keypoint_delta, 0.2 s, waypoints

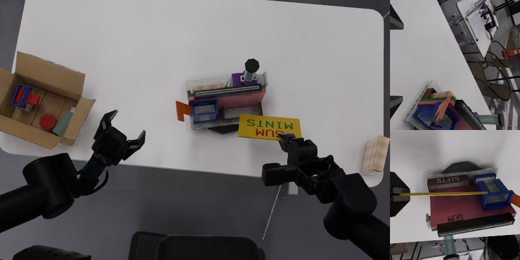R 239 1215 260, -29 70 66, 2 -68 73, 3. L -176 1209 300, 39 50 77, 80 22 -55, 84. Camera 1420, 0 97 23, 100 0 0

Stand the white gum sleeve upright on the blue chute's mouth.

R490462532492506487492515482 L478490508497516487497506499
